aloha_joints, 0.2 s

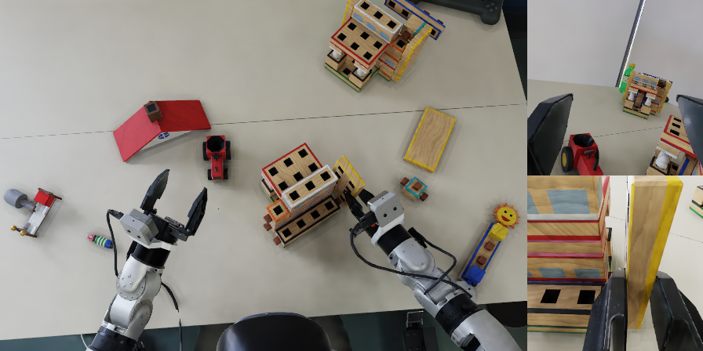R joints -3 -70 29 -15 59 -9 1, 310 -168 81, 85 47 -26, 48 -88 0, 16. L joints -2 47 -16 -19 -58 -17 -9, 318 124 175, 84 -48 25, -54 -80 26, 75. Camera 69 12 950, 31 -2 -95, -8 -100 0
[-0.027, 0.814, -0.286, -0.330, -1.019, -0.295, -0.166, 0.90, -0.045, -1.217, 0.508, -0.254, 1.036, -0.162, 0.016, 0.19]

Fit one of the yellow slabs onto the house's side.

[-0.027, 0.814, -0.286, -0.330, -1.019, -0.295, -0.166, 0.92, -0.044, -1.219, 0.515, -0.272, 1.031, -0.153, -0.003, 0.00]
